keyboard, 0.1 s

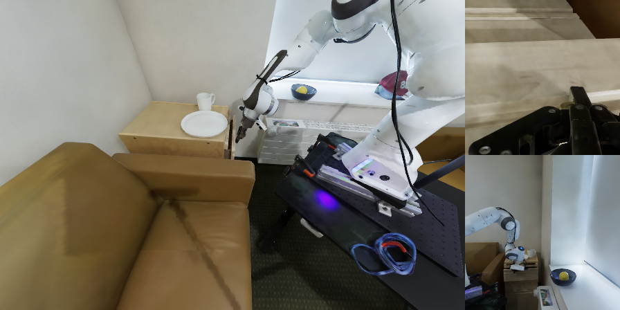R 59 567 674, -40 88 -25, 4 -26 -97, 0. Camera 674, 4 72 70, 100 -6 0

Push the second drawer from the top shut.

> a4 x1
